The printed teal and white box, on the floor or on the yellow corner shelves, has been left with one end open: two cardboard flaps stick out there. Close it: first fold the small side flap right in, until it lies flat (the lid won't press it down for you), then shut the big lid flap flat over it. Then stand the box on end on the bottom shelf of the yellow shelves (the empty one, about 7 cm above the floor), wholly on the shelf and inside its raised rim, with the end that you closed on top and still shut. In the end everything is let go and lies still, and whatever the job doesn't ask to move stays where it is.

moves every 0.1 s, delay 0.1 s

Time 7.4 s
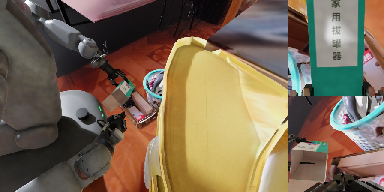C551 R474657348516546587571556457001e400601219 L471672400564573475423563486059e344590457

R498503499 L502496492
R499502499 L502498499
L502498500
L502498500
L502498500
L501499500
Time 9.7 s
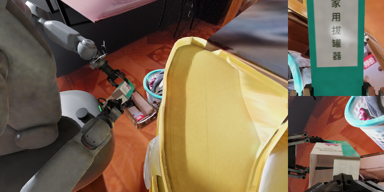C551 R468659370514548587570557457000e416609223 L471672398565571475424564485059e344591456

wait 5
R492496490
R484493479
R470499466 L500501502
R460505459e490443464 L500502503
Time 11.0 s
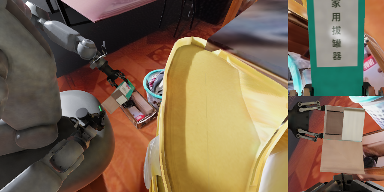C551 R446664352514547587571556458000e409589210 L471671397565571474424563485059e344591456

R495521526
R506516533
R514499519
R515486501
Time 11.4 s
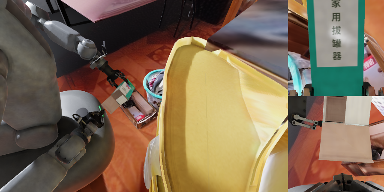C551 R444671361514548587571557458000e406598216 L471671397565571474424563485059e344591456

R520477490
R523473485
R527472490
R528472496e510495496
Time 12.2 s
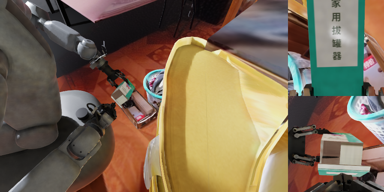C551 R463654361513548587571557458000e415599215 L471671397565571474424564485059e344591456

R509506522e519521515
R503508518e520512509
R499510511
R499507508
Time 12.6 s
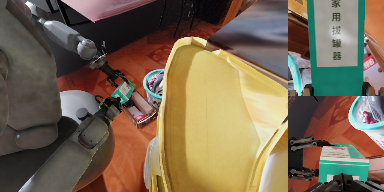C551 R467655370514547587571557458000e421607221 L471671397565571474424564485059e344591456

R500504504
R501502501e507499499 L500499498
Re507498499 L500498497
L500498497
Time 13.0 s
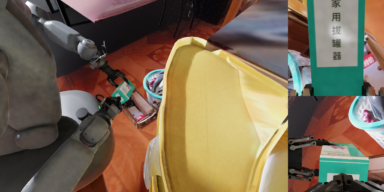C551 R467656371514547587570557458000e422608222 L471672398565572475424563485059e344591456

L500498497
L500499497
L501499497
L501498498
R499499496 L500499498
R499496491 L500499498
R497495478500503500514 L502501492497499501490
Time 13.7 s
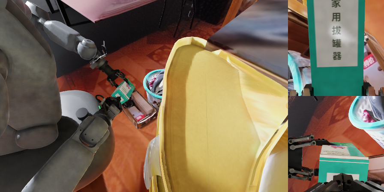C551 R466656370514548587570557458000e422604219 L471671397565571474424564485059e345593455

R496494468501505499513e495460471 L505505489495497503490
R492501457503510498540e485450469 L509511477489496508490
R492508450503515497537 L513515467484495511490
R495517455503517498540 L516516461482494512490
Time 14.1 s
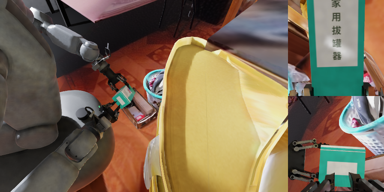C551 R464656353529543586564557449038e415592211 L474673384560572464420552471059e350601451

R505519464504518496538 L516519460482493514490
R516524477503519495540 L516519460482493514490
R521527488502518495528 L516518461482494513490
R518520496502514496519 L511516474487495510490
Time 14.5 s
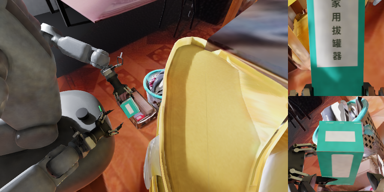C551 R469662344550536579556555439081e403588211 L480678366551570449415529455059e359614442

R512515498502509498509 L508513487492496506490e509515482
R506507499501505499505 L503509498497498504490
R502503500 L500506502
L500504505
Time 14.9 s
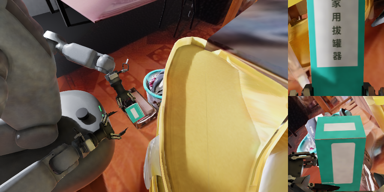C551 R473666343560533573551555434095e396595216 L483681360548567443415518450059e363620435

L500504505
L500504504
L500504504
L500502503
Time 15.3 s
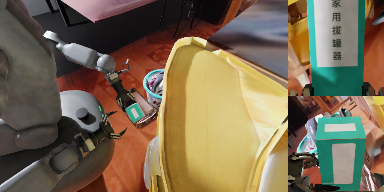C551 R473666343560533573551555433095e395595217 L483682360547568444415517449059e363620435

L500501502
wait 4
R509504509
R517508519500501499500
R523510525
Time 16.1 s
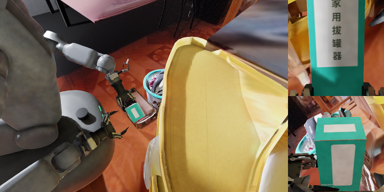C551 R476668345561533572551554433095e396599219 L483682361547568444416517449059e363620435

R523513528
R519510522
R513508516
R505506508499500500460
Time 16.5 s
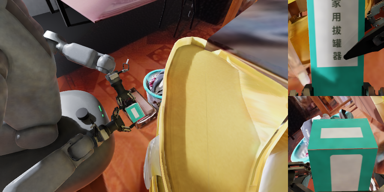C551 R485671355562532572551554433095e399610227 L483682361547568444416517449059e363620435

R501502503500500500460
R498501501500499501460
R500501499500500501460
R500501499500500500460
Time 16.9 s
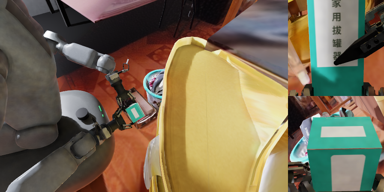C551 R485672357561532572551554433076e399612228 L482682361547568444416517449059e363620435

R500500499500500500460
hold
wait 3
L500499499500500499528
L500500500500500499528
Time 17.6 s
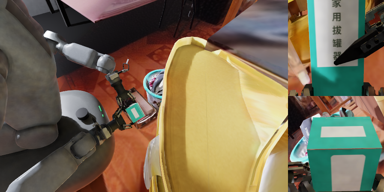C551 R485672357561532572551554433076e399612228 L483682361547568444416517449061e363620435

L499501500500500500523
L498503501501500501507
L499503501
L499502501
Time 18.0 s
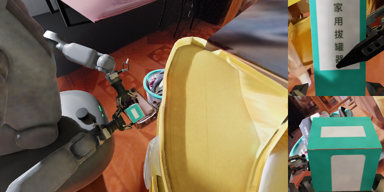C551 R485673356561533572550554433076e399611228 L483681360548568444416518449086e363620436

hold
L498498503
L496495505
R500500499 L492488510
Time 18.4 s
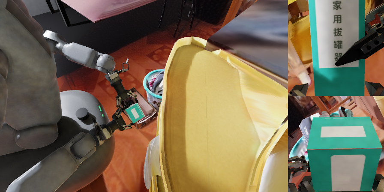C551 R485673356561533572550554433076e399611228 L482681361548568444416518450086e362619436

R500501498499501500490 L488483513
R503504488495504500490 L487480516
R505507479492507500490 L487479515
R508510466489512501490 L489483513
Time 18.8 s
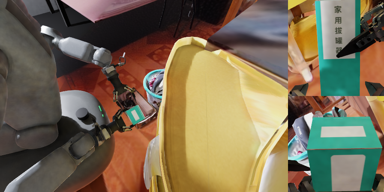C551 R487675351565537566547549426076e397610228 L477674368548568444416518449086e357614441

R510513456485515501490 L492487510
R511515452483517501490 L494491506
R513515450482519501490 L496493504
R512516451482519501490 L497496502
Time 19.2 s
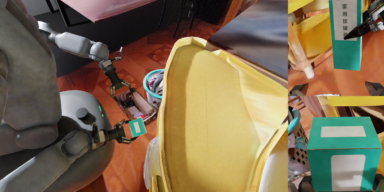C551 R491681333577550541528530409076e391609230 L474670371548568444416518449086e354611444

R511517454483519500490e478513529 L498498501
R510517460485516500490e483515529
R508516467487514501490
R506510477491510500490
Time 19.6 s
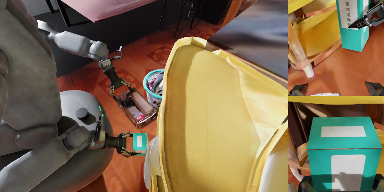C551 R496689312583556504502504400076e384614239 L474670372548568445416518449086e353610444

R503507487495506500490
R501504493497503501490e506504501
R501501498e507502498
R501500502
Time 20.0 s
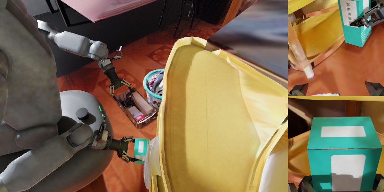C551 R497690308582557496496499400076e384617243 L474670372548568444416518449086e353610444

hold
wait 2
R504498500
R508496500
R517496499
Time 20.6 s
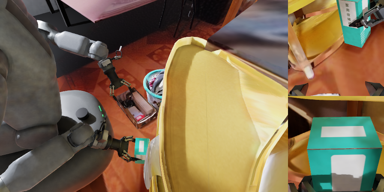C551 R498690309582557497497499400076e386618243 L474670372548568444416518449086e353610444

R525497498
R529498497e521509499
R528499496e522509499
R528499495
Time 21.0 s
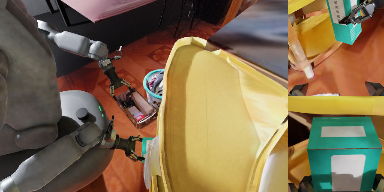C551 R507689309582557497496500400076e391620243 L474670372548568444416518449086e353610444

R528500496
R529500496
R529500496
R526504496
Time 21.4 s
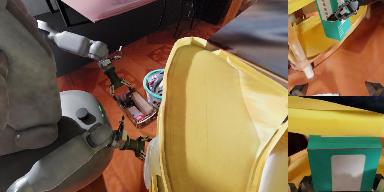C551 R518689308582557497497499400076e398624245 L474670372548568444416518449086e353610444

R522508496
R512515497
R505519497
R501517498
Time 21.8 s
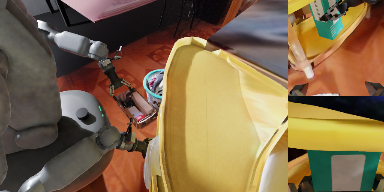C551 R526693307583556496496499400076e403626247 L474670372548568444416518449086e353610444

R499513501
R500506502
R499502501
hold
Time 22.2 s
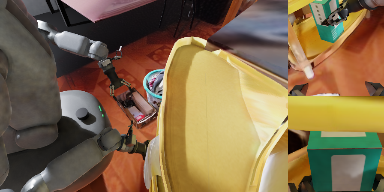C551 R526697307582557496496499400076e404627248 L474670372548568444416518449086e353610444

hold
R500503501
R500505501
R499507501
R500500500
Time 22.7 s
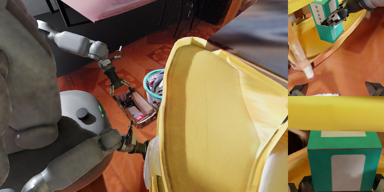C551 R526697307583556496496499400076e404627248 L474670372548568444416518449086e353610444

R500500500500500500490
hold
hold
hold
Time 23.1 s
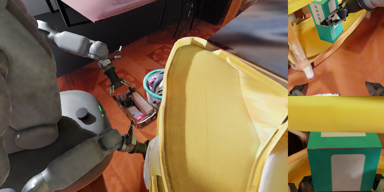C551 R526697307583556496496499400076e404627248 L474670372548568444416518449086e353610444

hold
R499501500500500500521
R499501500500500500521
R500501500500500500518
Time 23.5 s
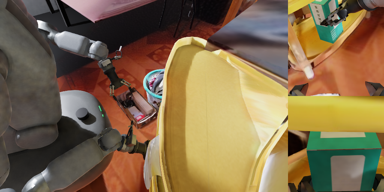C551 R527697307583556496496499400084e404627248 L474670372548568444416518449086e353610444

R500501500500500500506
hold
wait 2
R491496501
R482492501
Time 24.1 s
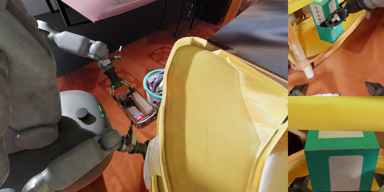C551 R526697307583555496496499400095e403626247 L474670372548568444416518449086e353610444

R470486502
R463481503
R466482504
R473484504
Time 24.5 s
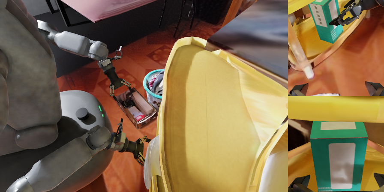C551 R512691307583556496496499400095e396623244 L474670372548568444416518449086e353610444

R487489502
R496496502
R501498500
hold
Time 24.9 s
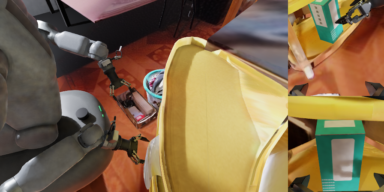C551 R509689308583556497496499400095e392620243 L474670372548568444416518449086e353610444

hold
hold
hold
hold
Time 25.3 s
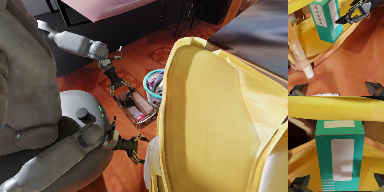C551 R509689308583556496496499400095e392621243 L474670372548568444416518449086e353610444

hold
hold
hold
hold
